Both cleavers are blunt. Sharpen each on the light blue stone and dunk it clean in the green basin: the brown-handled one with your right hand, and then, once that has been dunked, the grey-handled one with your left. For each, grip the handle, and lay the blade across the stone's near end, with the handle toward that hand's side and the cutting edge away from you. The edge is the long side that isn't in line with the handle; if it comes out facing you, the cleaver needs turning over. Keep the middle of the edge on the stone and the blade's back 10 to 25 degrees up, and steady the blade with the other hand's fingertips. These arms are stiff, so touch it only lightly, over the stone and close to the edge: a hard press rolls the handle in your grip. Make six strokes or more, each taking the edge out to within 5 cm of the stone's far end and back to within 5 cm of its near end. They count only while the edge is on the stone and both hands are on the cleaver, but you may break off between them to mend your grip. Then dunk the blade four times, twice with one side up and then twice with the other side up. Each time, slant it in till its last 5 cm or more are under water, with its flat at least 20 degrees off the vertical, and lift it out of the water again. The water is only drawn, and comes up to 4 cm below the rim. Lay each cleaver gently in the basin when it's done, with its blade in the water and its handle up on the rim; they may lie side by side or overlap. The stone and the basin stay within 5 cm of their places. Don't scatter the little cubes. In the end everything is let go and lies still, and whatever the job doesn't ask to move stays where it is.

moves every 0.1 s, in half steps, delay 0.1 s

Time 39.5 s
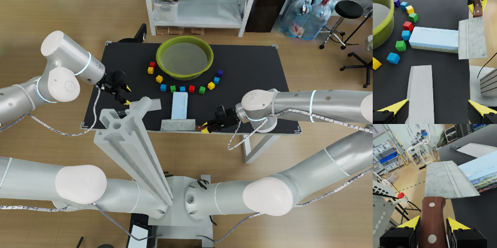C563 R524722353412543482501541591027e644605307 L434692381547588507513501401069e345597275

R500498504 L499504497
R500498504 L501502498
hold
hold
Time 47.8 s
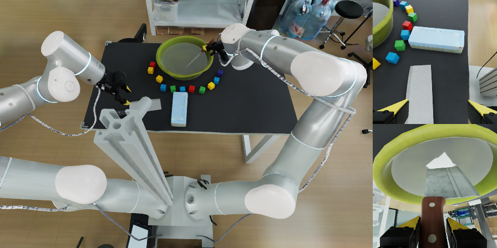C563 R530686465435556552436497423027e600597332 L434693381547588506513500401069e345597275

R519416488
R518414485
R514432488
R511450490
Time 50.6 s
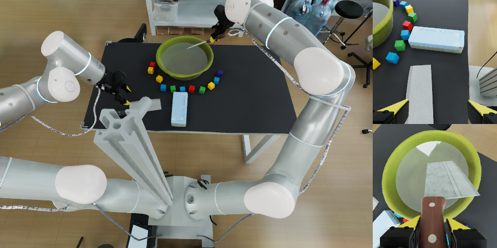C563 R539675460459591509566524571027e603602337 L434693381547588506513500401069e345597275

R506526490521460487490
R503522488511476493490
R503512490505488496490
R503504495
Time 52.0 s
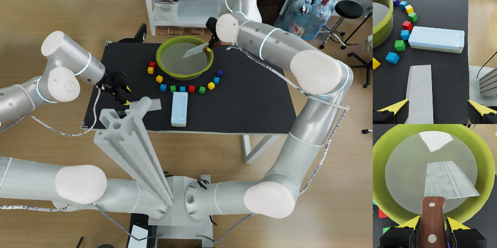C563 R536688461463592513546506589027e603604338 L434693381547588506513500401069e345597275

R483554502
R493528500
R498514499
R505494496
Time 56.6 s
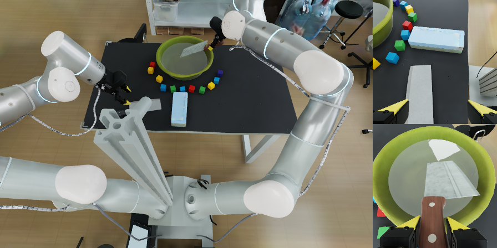C563 R537690465453587511534507594027e606608341 L434693381547588506513500401069e345597275

R487596534503488515490
R487582522501492510490
R487570514499496506490
R487554506
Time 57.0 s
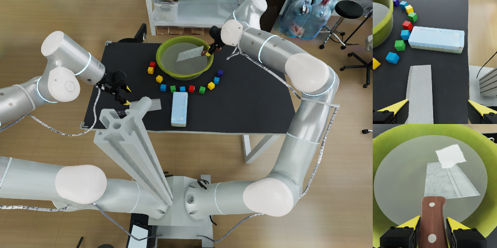C563 R535706470444583509525507596027e607618348 L434693381547588506513500401069e345597275

R489544503
R490538501
R491534499
R494528499
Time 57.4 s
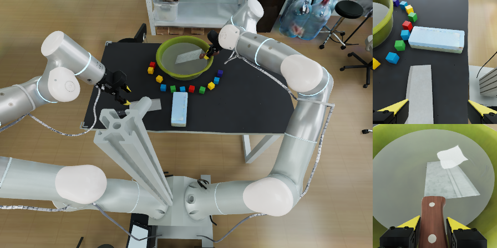C563 R533712472443582509525507597027e606622351 L434693381547588506513500401069e345597275

R498524496
R499516497
R499512497
R499512497
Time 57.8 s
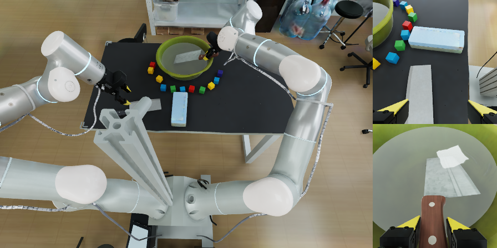C563 R532714472443582508525507597027e605623351 L434693381547588506513500401069e345597275

R499512497
R499510497
R501508498
R501504498
hold
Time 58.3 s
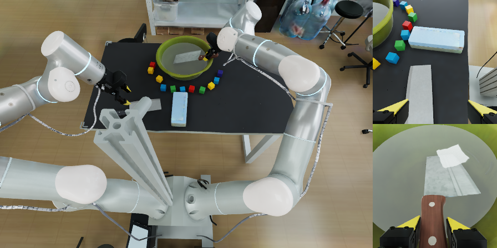C563 R532715471443582508525508597027e605623352 L434693381547588506513500401069e345597275

hold
hold
hold
R500500500500500500521
R500500500500500500521
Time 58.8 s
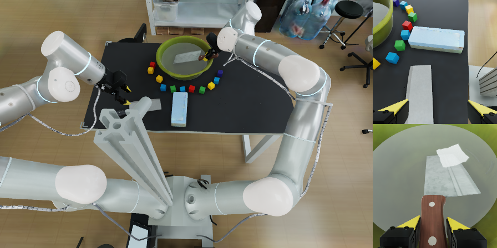C563 R532715471443582508525508597029e605623352 L434693381547588506513500401069e345597275

R500500500500500500514
hold
hold
hold
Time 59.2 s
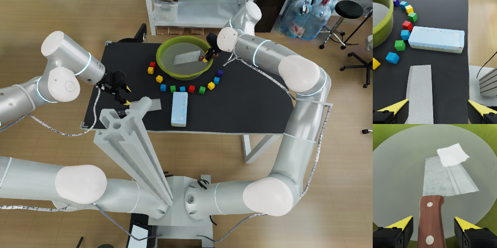C563 R532715471443582508525508597045e605623352 L434693381547588506513500401069e345597275

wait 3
R504488500
R510474499
R523442500
R535414500
R545394503
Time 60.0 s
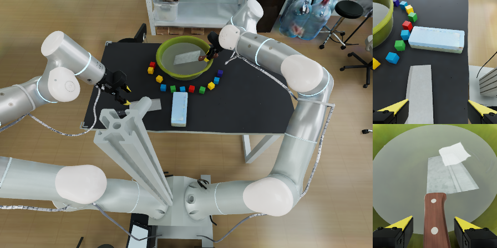C563 R534713470444583506524509597045e606622351 L434693381547588506513500401069e345597275

R549386503
R550390502
R551396500
R538420502
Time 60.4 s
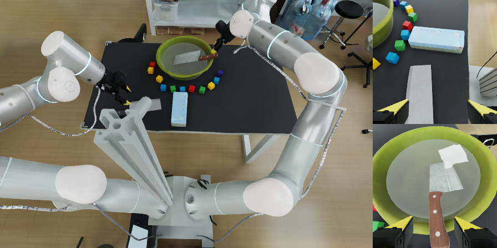C563 R543694468444583506524509597045e611615344 L434693381547588506513500401069e345597275

R527442505
R514468504
R506484501
R502490501
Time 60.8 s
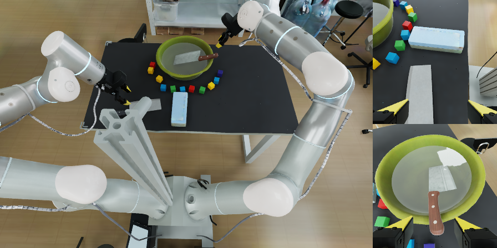C563 R548685468444582507525508597045e614613342 L434693381547588506513500401069e345597275

R500492500
R500494500
R500494500
R500496500
hold
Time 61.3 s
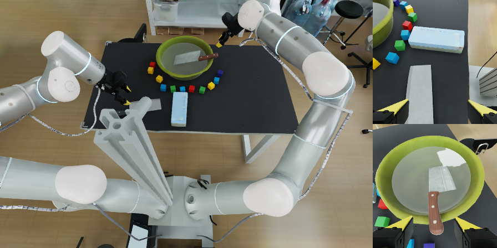C563 R548685468443582508525508597045e614613341 L434693381547588506513500401069e345597275

hold
hold
hold
R500498488500500500524 L488506500500500500481
R501498475500498500524 L476510502500498500481
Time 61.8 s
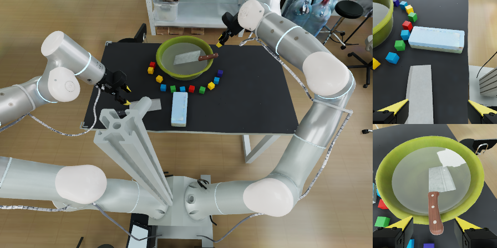C563 R548684468443582508525508597050e615612340 L434693381547588506513500401065e345597275

R504498442499494497514 L447528504499494502489
R506498415502492497500 L424544507500490504500
R506498383502490497500 L410574507498488503500
R509502359500488496500 L406596505498488503500
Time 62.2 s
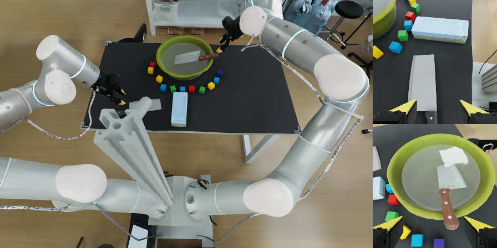C563 R548684457444583507521506598069e621608333 L425699382545589508515502401050e345597274

R509508350500488496500 L419616499495488501500
R508512347502488497500 L439626497493492500500
R508522347502486497500 L481610493493496500500
R507528349502486497500 L513590494493498500500
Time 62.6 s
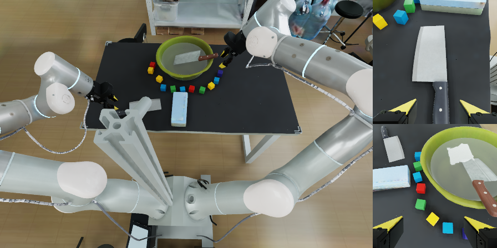C563 R549686431447584504514504599069e633602315 L411718385543589512521502402050e344599279

R508536352501488494500 L524558495
R507540353501488494500 L519540495
R505540369502488497500 L508520498
R506536387501490498500 L504510498
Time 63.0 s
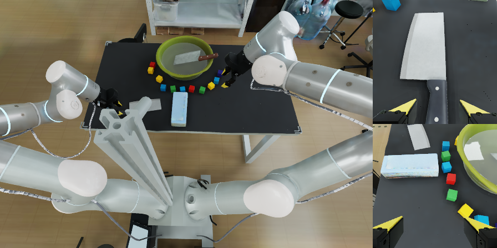C563 R550692404449586502505501600069e644601299 L414728384543590510521500402050e342603288

R504526421
R504518449
R504510477
R503506490
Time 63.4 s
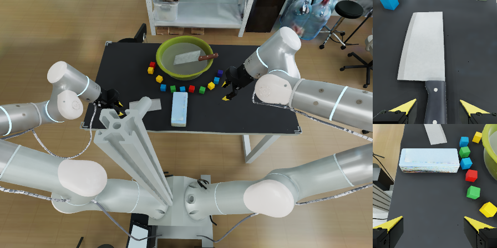C563 R551696391450587500502500600069e649602290 L414728384543590509521500402050e342603289

hold
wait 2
L501504503
L502508504
L502510504
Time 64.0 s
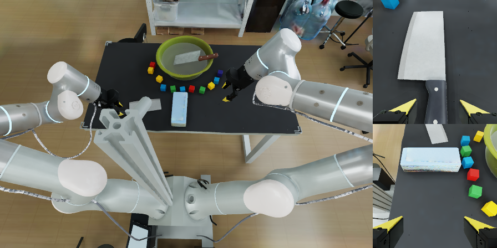C563 R551697390450587500502501600069e649602290 L414729384543590509521500402050e342603290

L505512503
L504512505
L505512503
L503512502
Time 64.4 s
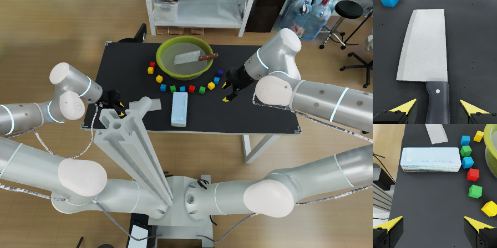C563 R551697390450587500502501600069e649602290 L415731385543590509521500402050e342604292

L504512500
L506512501
L506510501
L504510500
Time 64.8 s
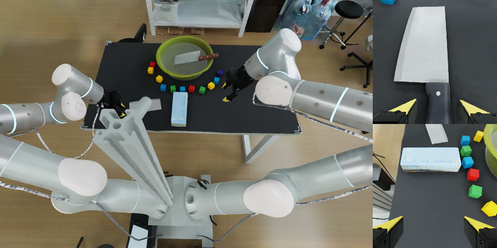C563 R551697390450587500502501600069e649602290 L416733385543590509521500402050e341605294

L504512500
L504512500
L506512501
L504510500
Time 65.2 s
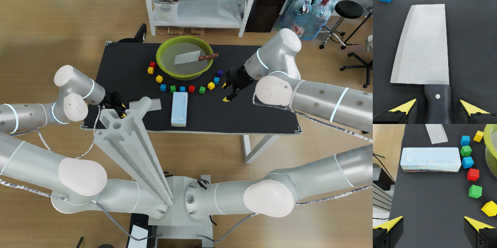C563 R551697390450587500502501600069e649602290 L417735385543590509521500402050e341606297

L503506499
hold
hold
hold
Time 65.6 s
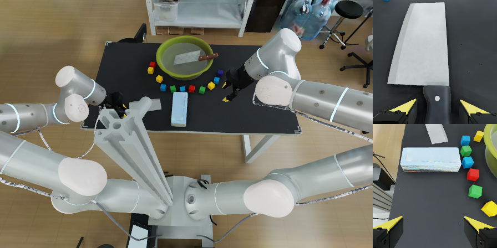C563 R551697390450587500502501600069e649602290 L417736385543590509521500402050e341607298

L500500500502500501460
L500500500502500501460
L500500500500500500463
L503500499500500500469
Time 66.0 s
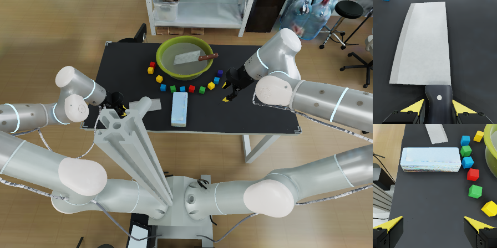C563 R551697390450587500502501600069e649602290 L417736386543590510521501402032e341607298

L503500499500500500469
L501500498500500500469
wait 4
L500494500
L500486500
L502462501
L501442505
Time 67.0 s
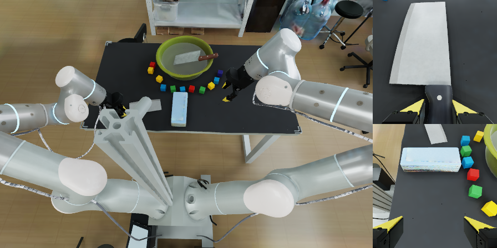C563 R551697390450587500502501600069e649602290 L417736385543590509521500402032e341607297

L509418512
L515408514
L524406514
L528410516
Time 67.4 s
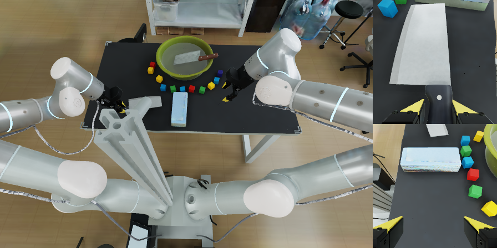C563 R551697390450587500502501600069e649602290 L420723384543590508522498402032e343602289

L521432515
L512450514
L504472509
L499484509
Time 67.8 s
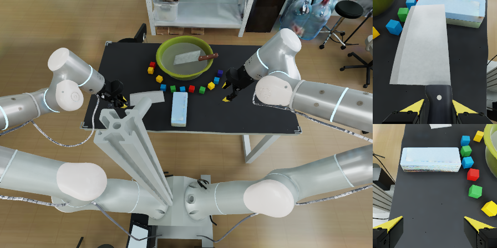C563 R551697390450587500502501600069e649602290 L424713385543590509521499402032e344600284

L498490508
L498492508
L499494506
L500496504
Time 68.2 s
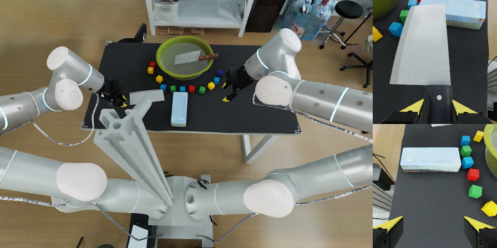C563 R551697390450587500502501600069e649602290 L424712385543590510521500402032e344600284

hold
hold
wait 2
R490496494 L511496493498502499490
R478494487 L521492484494504499490
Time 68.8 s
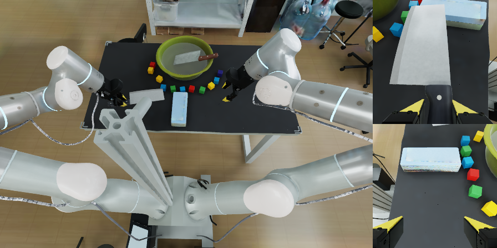C563 R551697390450587500502501600069e649602290 L424711386543590510521500402032e344600283

R447488469499498502500 L551482468489510496490
R421484453497496505500 L575474456485514494490
R392488435494494506500 L602478441482518494490
R377494425494496503500 L616488429478520494490
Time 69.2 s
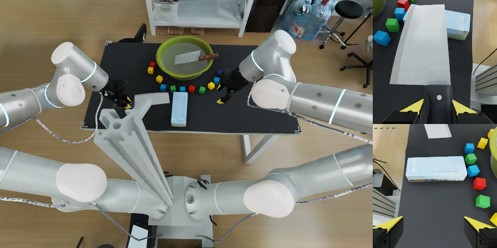C563 R541694384447585499504503600069e647601291 L433708379546589499516490402032e345600286

R369510419494494503500 L623508424475524495490
R367524415495492504500 L622526423475524495490
R374542414494494503500 L611546429477522496490
R378554415492492502500 L599558433477520496490
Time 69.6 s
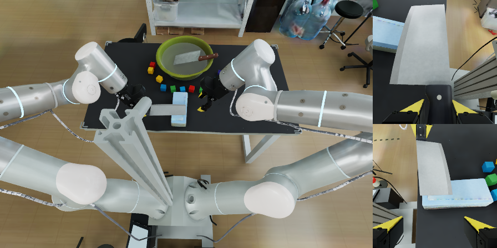C563 R520694373443582497505507600069e641598297 L452708368548586482505476403032e346601296

R400562437494492499500 L564560454485514498490
R418566459495492497500 L532554477492508498490
R436568479498496496500 L510542492
R444568488 L499538495
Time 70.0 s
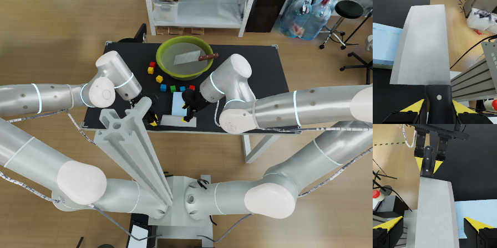C563 R498704363441580494503509600069e625594312 L465718359547583469496467406032e349606312

R456562488498496496500e427500557 L498526496
R462554489498496496500e437504549 L499520497
R473538495 L499512497
R484528500 L499508497
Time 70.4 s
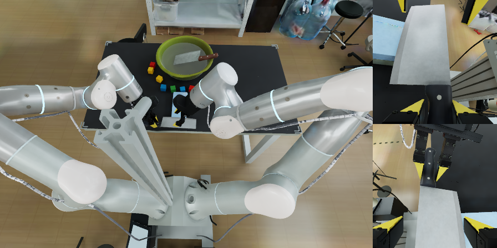C563 R489713362442581493501510600069e613594322 L465722359547582469496467406032e349608315

R490512501 L499506497
R495504501 L499506497
L499506497
L499504497
